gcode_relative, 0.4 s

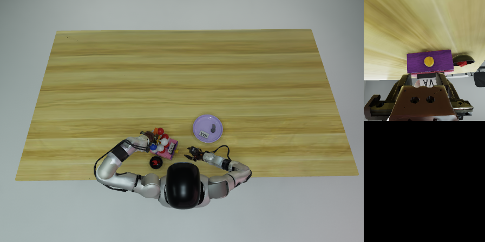R 213 -17 75, 33 78 -54, -90 43 7, 38. L 264 156 273, 49 -18 -85, -35 -94 0, 28. Camera -25 -7 1230, 36 2 -93, 1 -100 -2

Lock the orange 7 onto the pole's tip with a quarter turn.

T1 G91 G1 X0.0 Y0.0 Z0.0 A0.0 B0.0 C0.0 S39.0
T2 G91 G1 X-2.3 Y10.7 Z38.7 A-8.6 B1.6 C-5.3 S29.0
